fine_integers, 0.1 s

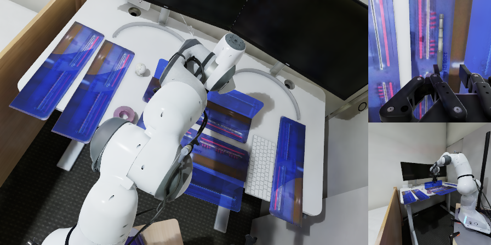R 557 -416 118, 9 -4 -100, 91 -41 10, 38. Camera -10 -4 994, 42 -31 -85, -14 -95 28
55734,-41636,11760,25694,16632,879,3757

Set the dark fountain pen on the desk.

55804,-41527,7742,25708,16620,876,3786
